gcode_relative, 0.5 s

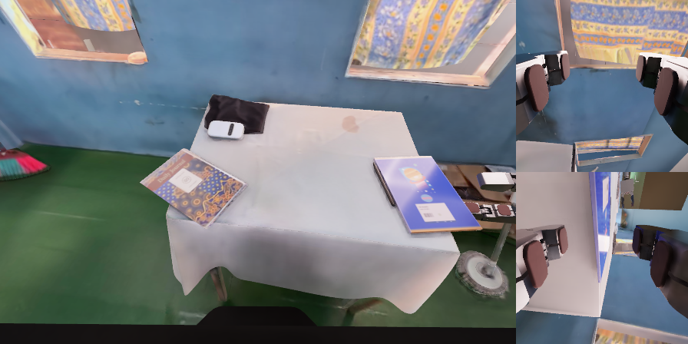R 403 -517 15, 26 95 -18, 5 17 98, 101. L 655 833 108, 95 -25 17, -17 5 98, 102. Base. Head 0 50. Camera 62 -1 503, 65 0 -76, 1 -100 0

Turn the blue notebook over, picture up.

T1 G91 G1 X6.5 Y27.5 Z-4.7 A0.0 B0.0 C0.0 S100.7
